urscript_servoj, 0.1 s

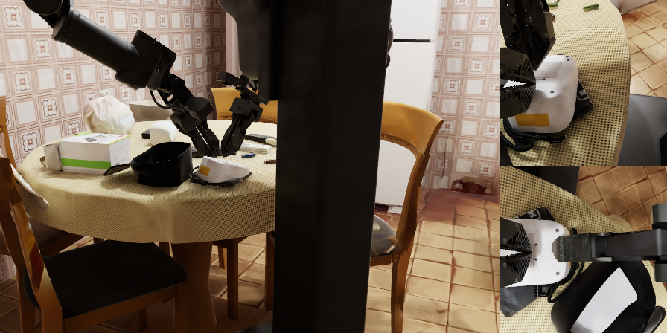R joints -14 -34 70 -129 22 58 49, 176 43 74, -7 50 -86, 99 16 1, 0. L joints -56 70 -121 -132 -62 7 -25, 166 86 83, 12 -54 -83, -12 82 -56, 0. Camera -1059 612 435, 85 -45 -28, -46 -89 0
servoj([-0.2418, -0.5960, 1.2239, -2.2487, 0.3852, 1.0141, 0.8608]) # right
rq_move(255) # right
servoj([-0.9821, 1.2150, -2.1132, -2.3112, -1.0894, 0.1247, -0.4361]) # left
rq_move(255) # left

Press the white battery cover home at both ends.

servoj([-0.2444, -0.5995, 1.2246, -2.2530, 0.3885, 1.0175, 0.8633]) # right
servoj([-0.9862, 1.2191, -2.1132, -2.3173, -1.0890, 0.1220, -0.4375]) # left
